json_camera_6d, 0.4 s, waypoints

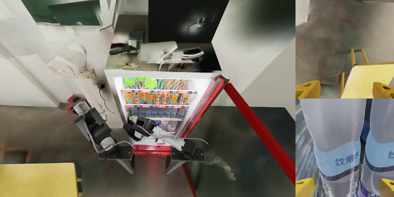R -111 157 1240, 8 -71 70, 100 7 -4, 63. L -362 171 950, 0 56 83, 29 79 -54, 51. Camera 1419, 0 -55 -84
{"right": {"position": [-0.111, 0.157, 1.240], "rotation": [0.023, -0.703, -0.711, 0.997, 0.071, -0.039], "gripper": 0.063}, "left": {"position": [-0.362, 0.171, 0.950], "rotation": [0.958, -0.239, 0.160, 0.287, 0.793, -0.538], "gripper": 0.051}}

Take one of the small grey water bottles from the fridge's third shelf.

{"right": {"position": [-0.116, 0.123, 1.266], "rotation": [-0.010, -0.714, -0.700, 0.999, 0.022, -0.036], "gripper": 0.062}, "left": {"position": [-0.362, 0.171, 0.950], "rotation": [0.958, -0.239, 0.160, 0.288, 0.792, -0.538], "gripper": 0.050}}
